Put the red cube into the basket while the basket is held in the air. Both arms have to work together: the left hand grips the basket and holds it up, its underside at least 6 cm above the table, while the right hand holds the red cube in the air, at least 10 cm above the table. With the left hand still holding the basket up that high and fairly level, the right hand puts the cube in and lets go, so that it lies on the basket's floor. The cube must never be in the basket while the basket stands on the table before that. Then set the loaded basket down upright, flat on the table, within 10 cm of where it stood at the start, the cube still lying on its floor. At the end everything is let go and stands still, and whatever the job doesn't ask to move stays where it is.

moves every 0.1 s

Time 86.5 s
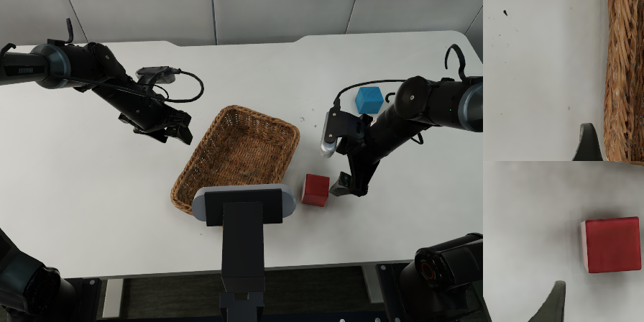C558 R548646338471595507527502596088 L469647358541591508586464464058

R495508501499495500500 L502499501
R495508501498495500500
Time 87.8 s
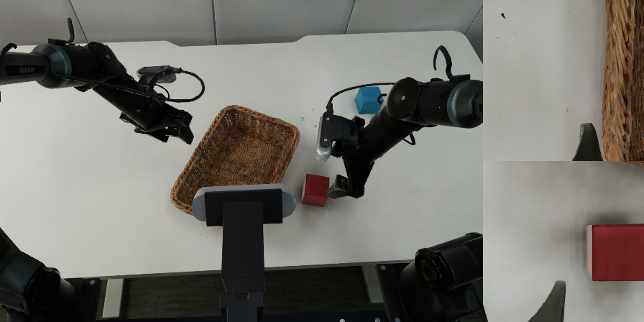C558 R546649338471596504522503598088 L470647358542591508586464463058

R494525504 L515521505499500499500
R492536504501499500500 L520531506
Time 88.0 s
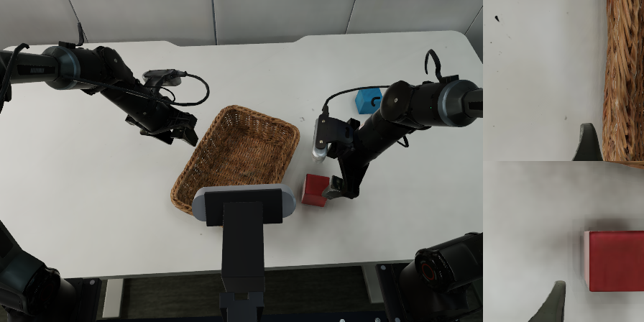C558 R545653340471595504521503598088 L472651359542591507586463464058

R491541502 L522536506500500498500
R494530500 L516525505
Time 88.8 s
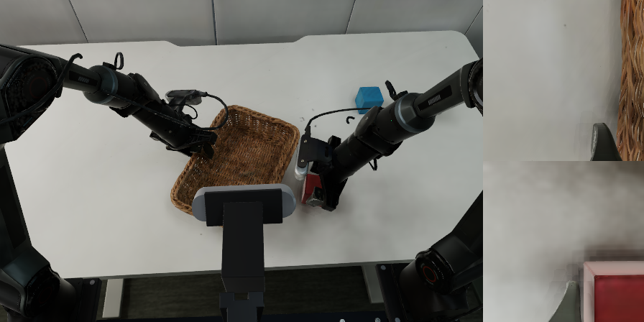C558 R540669342470595506521501598064 L480665361543590507585462464034

R501502495499499500460 L501501500501501501460
R502502495499500500460 L500501500500501501476
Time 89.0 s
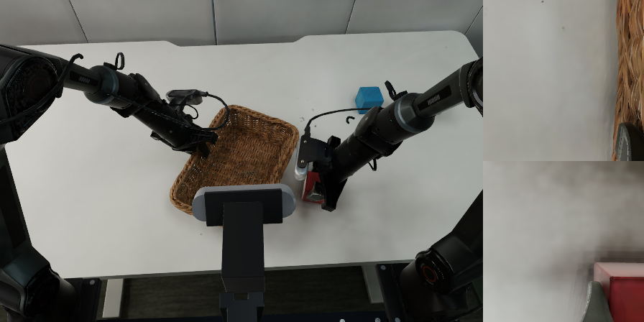C558 R540669342470595506521501598049 L480665361543590508585462464014

R502502495499500500460 L500501500500500501487
R502502495499500500460 L499501499500500501487
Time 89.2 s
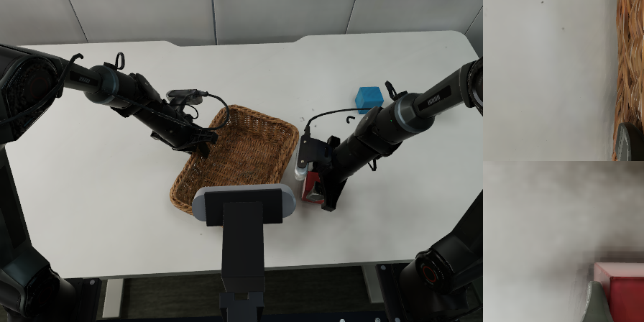C558 R540669342470595506521501598049 L480665361543590508585462464014

R502502495498500499460 L499501499500501500487
R503492495 L499493499
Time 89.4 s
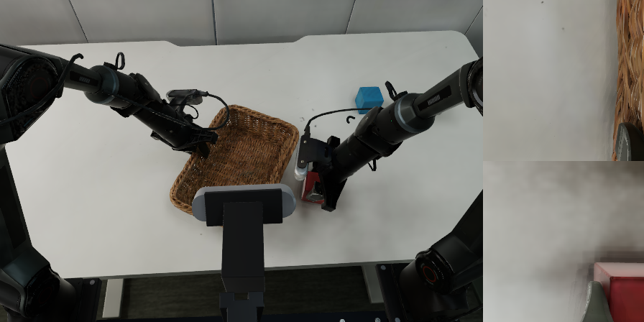C558 R540669342470595506521501598049 L480665361543590508585462464014

R503481495 L499486500
R501461496 L499470500
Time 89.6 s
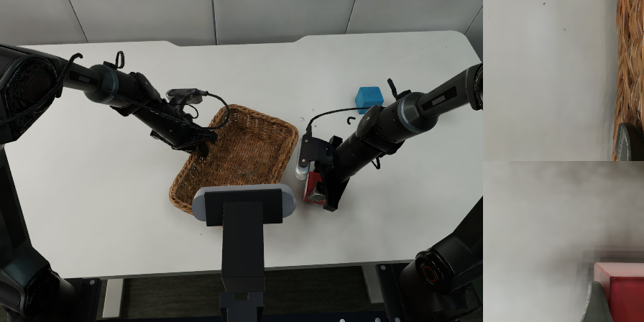C558 R541666341471596504522502598049 L480664362542590508585463463014

R499445499 L500456500
R499436501 L502449499
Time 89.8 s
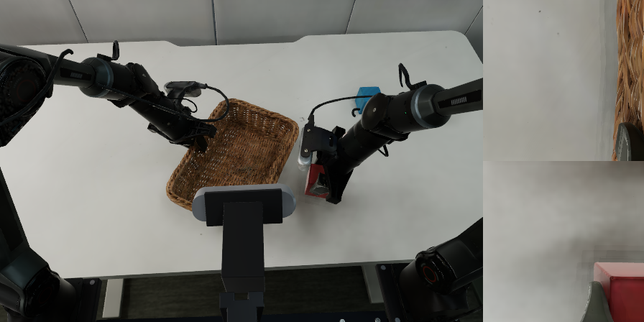C558 R540657341470595504521502598049 L480658362542590508585464462014

R500433500 L502449499
R499439500500500499490 L501459498
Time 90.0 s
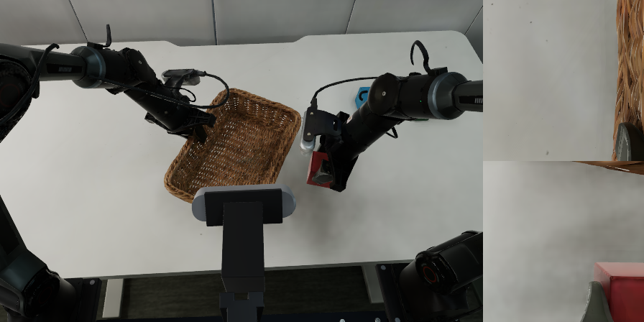C558 R540646342470595504521503598049 L480651362542590508585464462014

R499446501 L501468497
R499457501 L501475497
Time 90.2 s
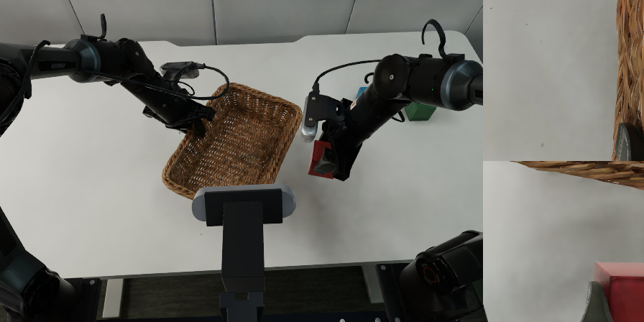C558 R539638342470595504521503598049 L480647362542590508585464463014

R497463503 L501482498
R496468504 L502486498
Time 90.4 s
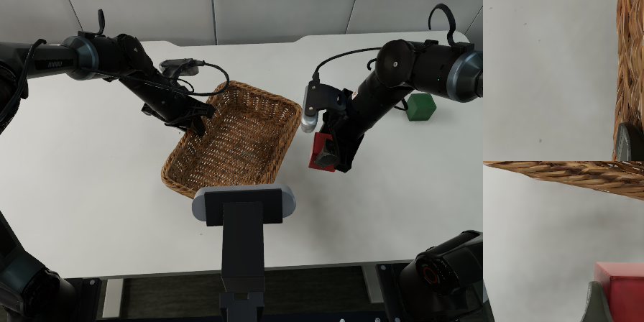C558 R538633343470595503521503598049 L480646362542591507585464463014

R496472504 L502489499
R497476504 L502490499
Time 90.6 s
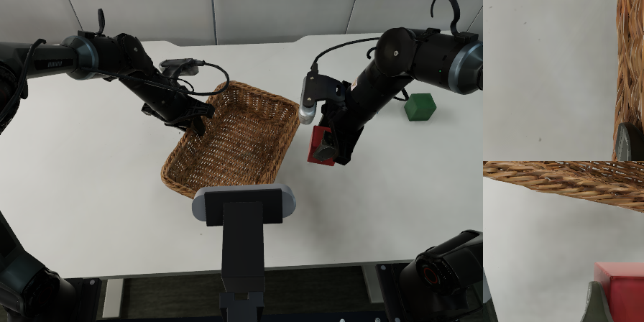C558 R537630343470596503521503598049 L480646362542591507585464463014

R499483503 L502490499
R499485503 L502490499
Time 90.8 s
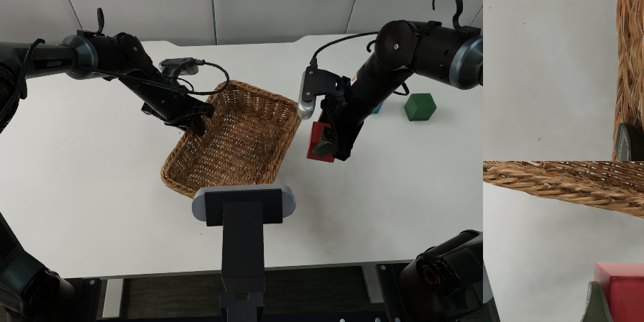C558 R537628344471596503521504598049 L480645362542590507585463463014

R498486504502501500490 L502492500
R497486504 L501495500
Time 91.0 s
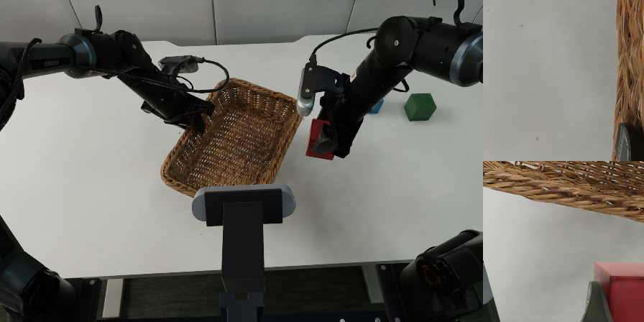C558 R536626344470595503521503598049 L480644362543590508585463462014

R497487504 L501498500
R497488504
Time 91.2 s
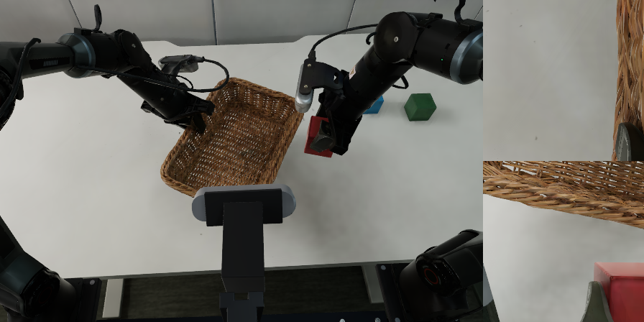C558 R535625345470595504522503598049 L480643362543590508585463462014

R497488505
R499491504
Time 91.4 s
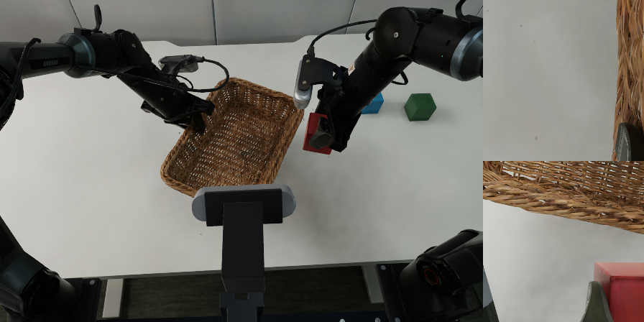C558 R535623345470595504522503598049 L480643362543590508585463462014

R500494503
R501496501
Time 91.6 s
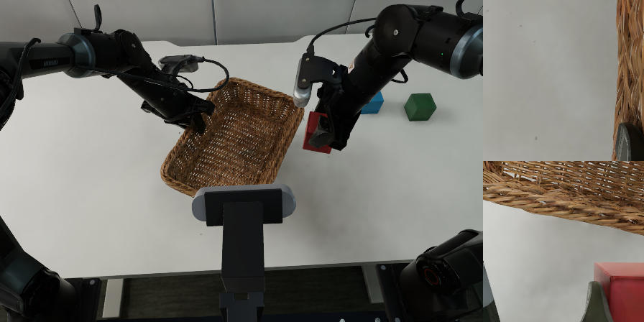C558 R534623345470595504522503598049 L480643362543590508585463462014

R501497501
R501497501
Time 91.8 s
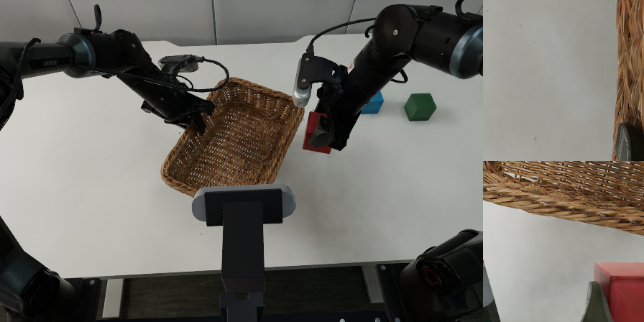C558 R534623345470595504522503598049 L480643362543590508585463463014

R501497501
R501497501
